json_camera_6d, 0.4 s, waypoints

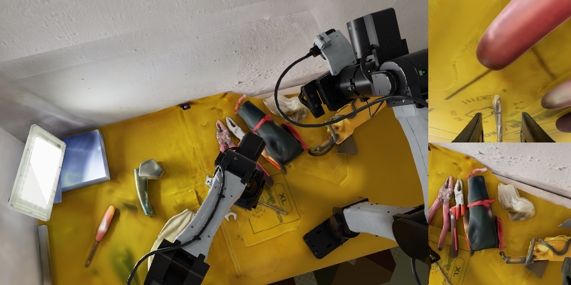R 223 -115 709, -23 -8 97, 85 -50 16, 98. L 111 150 930, 36 45 82, 40 -87 29, 31. Camera 950, 0 -33 -94
{"right": {"position": [0.223, -0.115, 0.709], "rotation": [-0.476, -0.860, -0.183, 0.848, -0.504, 0.164], "gripper": 0.098}, "left": {"position": [0.111, 0.150, 0.930], "rotation": [-0.842, -0.225, 0.491, 0.403, -0.866, 0.295], "gripper": 0.031}}

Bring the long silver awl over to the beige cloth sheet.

{"right": {"position": [0.223, -0.115, 0.709], "rotation": [-0.476, -0.860, -0.184, 0.848, -0.504, 0.164], "gripper": 0.098}, "left": {"position": [0.110, 0.159, 0.941], "rotation": [-0.847, -0.220, 0.484, 0.403, -0.859, 0.316], "gripper": 0.031}}
